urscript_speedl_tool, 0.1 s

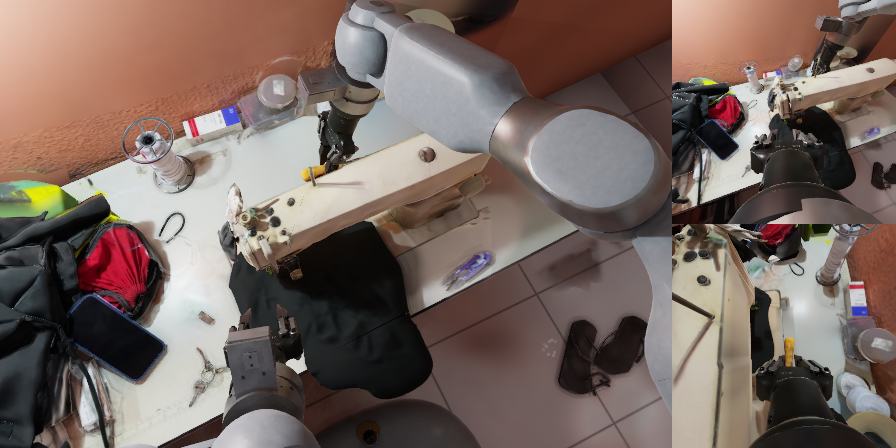R -21 799 384, -24 96 -17, -37 7 93, 21. L -101 667 99, -14 81 57, 98 5 17, 38. Camera 878, 0 95 32, 100 0 0

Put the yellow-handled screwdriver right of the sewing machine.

speedl(in_tool([0.001, 0.006, -0.034, -0.04, 0.01, 0.01]), a=5) # right
rq_move(255) # right
speedl(in_tool([0.000, 0.000, 0.000, 0.00, 0.00, 0.00]), a=5) # left
rq_move(159) # left
